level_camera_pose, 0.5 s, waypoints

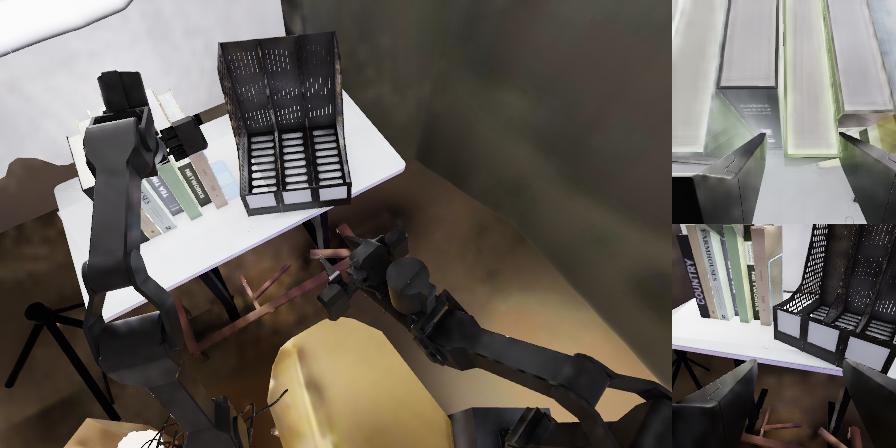R -14 636 305, -67 25 70, 73 1 69, 56. L -351 576 476, -32 78 54, 87 0 50, 45. Camera 798, -2 87 49, 100 2 0
R497659326433525570573501569056 L412644369468578554587500550045

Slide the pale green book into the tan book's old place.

L422635352468578555587500550045
